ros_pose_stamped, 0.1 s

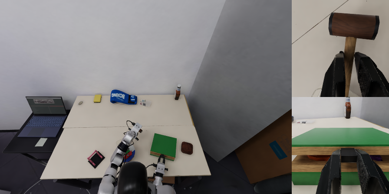R 240 -171 71, 96 -28 3, -28 -96 1, 18. L 416 22 95, 53 -20 -82, -56 -81 -16, 14. Camera -62 -44 1023, 69 -2 -73, -3 -100 0
right_pose: {position: {x: 0.2400, y: -0.1707, z: 0.0714}, orientation: {x: 0.691, y: -0.095, z: 0.709, w: 0.102}}
right_gripper: {position: 0.0181}
left_pose: {position: {x: 0.4157, y: 0.0218, z: 0.0949}, orientation: {x: 0.904, y: -0.306, z: 0.298, w: 0.010}}
left_gripper: {position: 0.0136}

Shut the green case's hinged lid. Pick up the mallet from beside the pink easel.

right_pose: {position: {x: 0.2322, y: -0.1660, z: 0.0485}, orientation: {x: 0.713, y: -0.093, z: 0.688, w: 0.099}}
right_gripper: {position: 0.0000}
left_pose: {position: {x: 0.4140, y: -0.0124, z: 0.0899}, orientation: {x: 0.894, y: -0.301, z: 0.331, w: 0.019}}
left_gripper: {position: 0.0000}
